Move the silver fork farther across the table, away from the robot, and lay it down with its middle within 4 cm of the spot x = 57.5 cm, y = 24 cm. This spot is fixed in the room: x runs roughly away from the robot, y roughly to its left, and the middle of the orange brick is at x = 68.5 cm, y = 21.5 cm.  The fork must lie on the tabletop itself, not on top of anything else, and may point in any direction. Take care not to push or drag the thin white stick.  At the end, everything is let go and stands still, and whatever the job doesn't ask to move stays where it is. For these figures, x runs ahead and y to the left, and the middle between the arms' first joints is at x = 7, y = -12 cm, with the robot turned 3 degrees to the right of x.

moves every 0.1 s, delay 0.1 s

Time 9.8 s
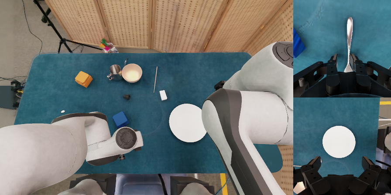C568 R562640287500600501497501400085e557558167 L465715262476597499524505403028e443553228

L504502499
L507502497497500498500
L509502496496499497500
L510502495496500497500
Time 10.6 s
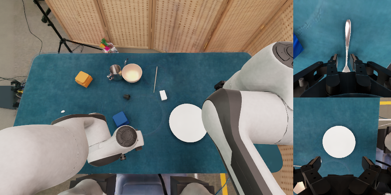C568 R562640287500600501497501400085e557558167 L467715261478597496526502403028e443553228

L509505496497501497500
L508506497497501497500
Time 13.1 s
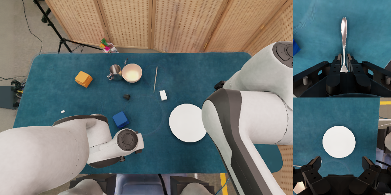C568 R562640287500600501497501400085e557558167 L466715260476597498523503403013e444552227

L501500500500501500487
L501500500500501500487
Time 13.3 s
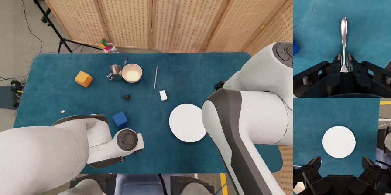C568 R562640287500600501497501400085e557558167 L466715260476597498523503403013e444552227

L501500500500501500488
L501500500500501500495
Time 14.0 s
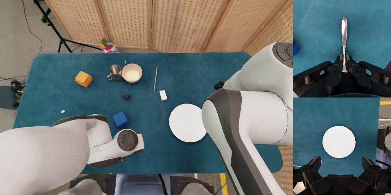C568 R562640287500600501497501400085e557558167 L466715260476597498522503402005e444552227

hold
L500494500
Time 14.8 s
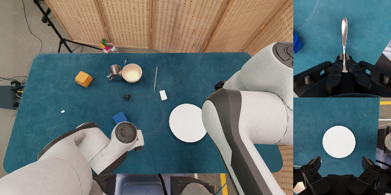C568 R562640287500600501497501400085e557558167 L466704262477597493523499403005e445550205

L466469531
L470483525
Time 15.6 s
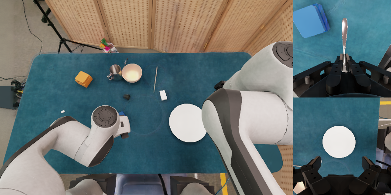C568 R562640287500600501497501400085e557558167 L454694273479598496524501403005e442551195

L487499514498501502495
L487500514498501502495
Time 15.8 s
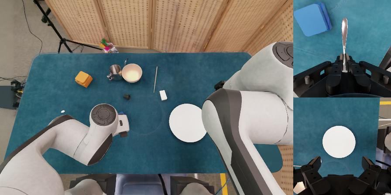C568 R562640287500600501497501400085e557558167 L453694274479598496524501403005e442551195

L488500513498501502495
L491501510498501502495
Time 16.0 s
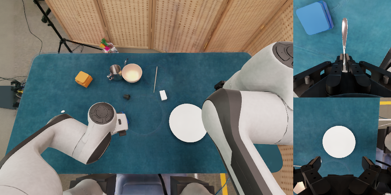C568 R562640287500600501497501400085e557558167 L452693275479598496524501403005e442551195

L493502508498501503495
L494503507498501503495
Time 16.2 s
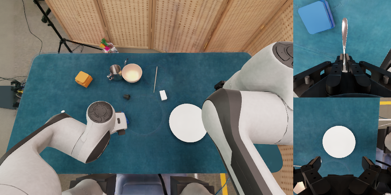C568 R562640287500600501497501400085e557558167 L452693275479598496524501403005e442551195

L494503507498501503495
L494503507498500502495
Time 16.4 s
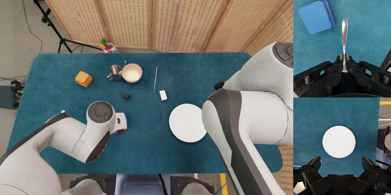C568 R562640287500600501497501400085e557558167 L451693275479598496523501403005e442551196

L496503506
L499504504
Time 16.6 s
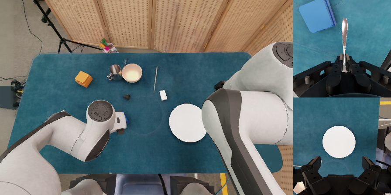C568 R562640287500600501497501400085e557558167 L450693277478597496523501403005e442550197

L501503501
L502502500
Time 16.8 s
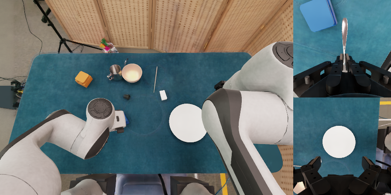C568 R562640287500600501497501400085e557558167 L450694277478597494523499403005e442550199

hold
hold
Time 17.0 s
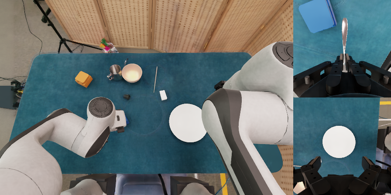C568 R562640287500600501497501400085e557558167 L450694277478597493523499403005e442550201

L499498499
L499498499
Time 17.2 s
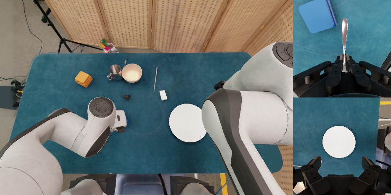C568 R562640287500600501497501400085e557558167 L450694277478597493523499403005e442550201

L499498499
L499498499
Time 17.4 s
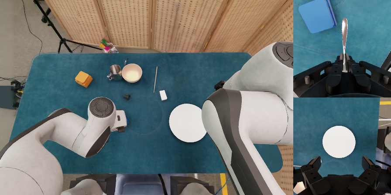C568 R562640287500600501497501400085e557558167 L450694277478597493523499403005e442550201

L499498499
L499498499
L498498499
L498498499
L498498499
L498498499
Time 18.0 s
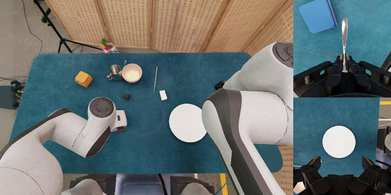C568 R562640287500600501497501400085e557558167 L450694277478597494523499403005e442550200

L498499498
L499500498
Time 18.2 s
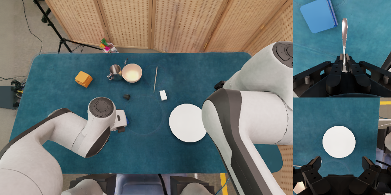C568 R562640287500600501497501400085e557558167 L450694277478597494524500403005e442550200

L499500498
hold
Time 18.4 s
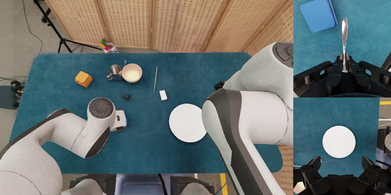C568 R562640287500600501497501400085e557558167 L450694277477597495524500403005e442550199

hold
hold
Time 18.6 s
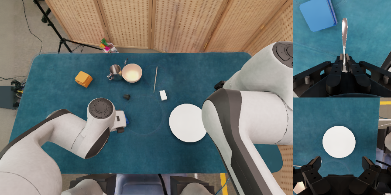C568 R562640287500600501497501400085e557558167 L450694277477597495524500403005e442550199

hold
L493500509
L484500519
L474500530
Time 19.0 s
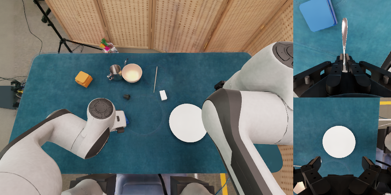C568 R562640287500600501497501400085e557558167 L449693277476597495523500403005e442550199

L468500539
L468502542
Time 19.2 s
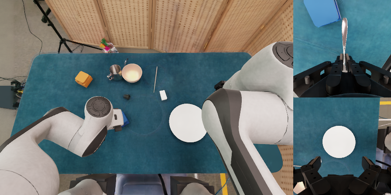C568 R562640287500600501497501400085e557558167 L444692281475597496523502403005e442550200

L470506544497501497495
L471510545496501497495
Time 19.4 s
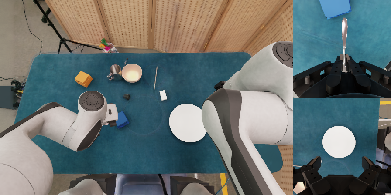C568 R562640287500600501497501400085e557558167 L438690286474596497524503403005e442550203

L473513544496501496495
L473515545496501496495
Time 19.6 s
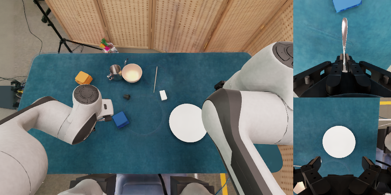C568 R562640287500600501497501400085e557558167 L433690291473596496524503403005e441550208

L471516546497501496495
L471516545497501496495
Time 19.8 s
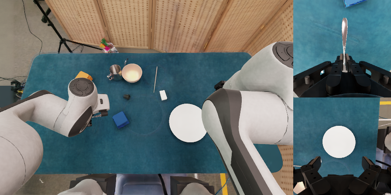C568 R562640287500600501497501400085e557558167 L429690296473596496524502403005e439550213

L470517546497501496495
L469518546498501496495
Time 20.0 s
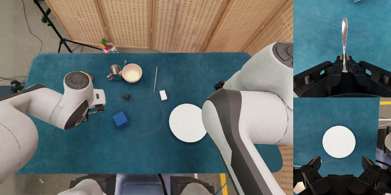C568 R562640287500600501497501400085e557558167 L425690301474596495524502403005e437550218

L469519545498501496495
L468522545498501496495
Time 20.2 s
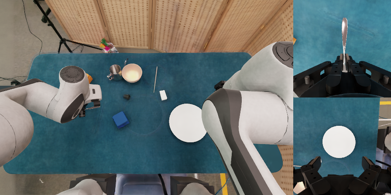C568 R562640287500600501497501400085e557558167 L420691307474596495524502403005e434551223

L467524545498501496495
L467526544498501497495
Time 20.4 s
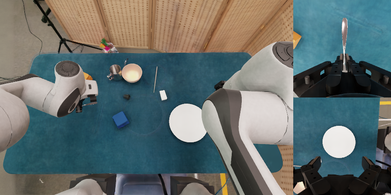C568 R562640287500600501497501400085e557558167 L416692312474597495524502403005e431552228

L467532543498501497495
L468537542498501497495
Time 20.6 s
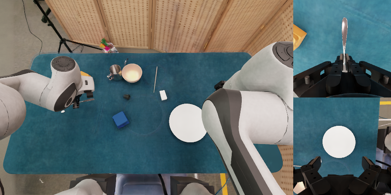C568 R562640287500600501497501400085e557558167 L411693317474596495524502403005e429554233

L470540539498502497495
L478535531498502497495
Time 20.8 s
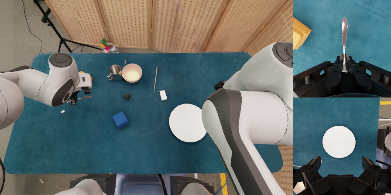C568 R562640287500600501497501400085e557558167 L407696321474596495524501403005e426556239

L484537525498502497495
L488537520499501497495
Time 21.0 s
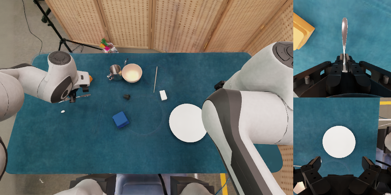C568 R562640287500600501497501400085e557558167 L405699324474596494524500403005e424558243

L489536517500501497495
L491530514
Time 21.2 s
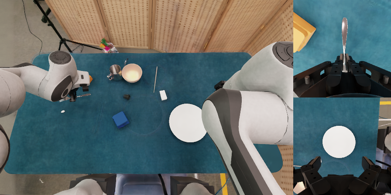C568 R562640287500600501497501400085e557558167 L404702326475597494523499403005e422560246

L492529512
L493527511
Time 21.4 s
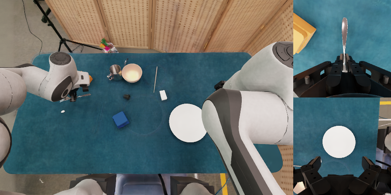C568 R562640287500600501497501400085e557558167 L403705326475597493523499403005e421561248

L494527510
L495525509
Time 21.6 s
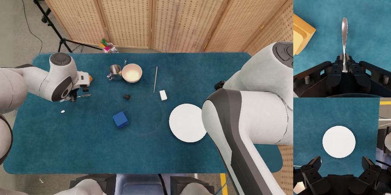C568 R562640287500600501497501400085e557558167 L403706327476597494522499402005e421562249

L496525508
L496525508
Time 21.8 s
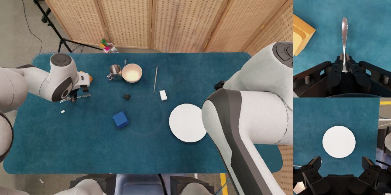C568 R562640287500600501497501400085e557558167 L403708327476597494522499402005e420563250

L496524508
L496523508
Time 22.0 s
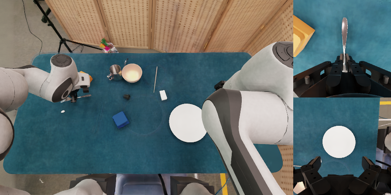C568 R562640287500600501497501400085e557558167 L403709327476597494522499402005e420563251

L497523508
L497521508
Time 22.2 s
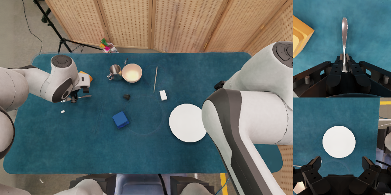C568 R562640287500600501497501400085e557558167 L403710327476597494522499402005e420564251

L497519508
L497518508
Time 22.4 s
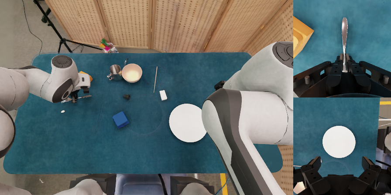C568 R562640287500600501497501400085e557558167 L403710327476597494522499402005e419564252

L497517508
L497516507
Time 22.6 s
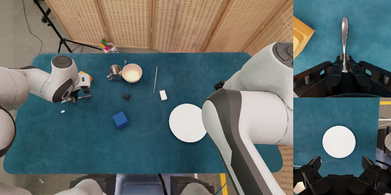C568 R562640287500600501497501400085e557558167 L402711328476597494522500403005e419565253

L499514504
L500509502
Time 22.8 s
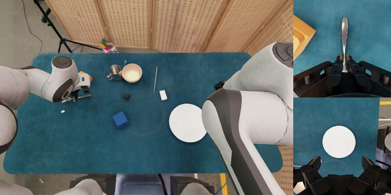C568 R562640287500600501497501400085e557558167 L402714329477597494523499403005e418566255

L501503501
L501498500
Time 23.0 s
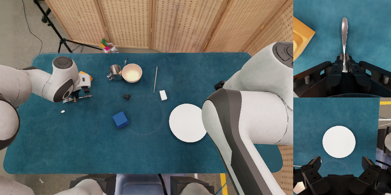C568 R562640287500600501497501400085e557558167 L402715329477597494523499403005e418567256

L501498498
L500498498
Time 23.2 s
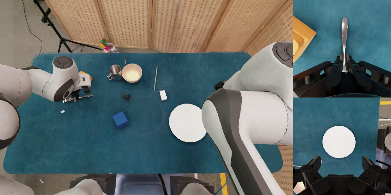C568 R562640287500600501497501400085e557558167 L402715329477597494523499403005e418567256

L500498498
L499498498
L499498498
L500498498
L500498498
L500498498
L500498498
L500498498
L500498498
L500498498
L500498498
L500498498
L500498498
L500498498
L500497498499500500527
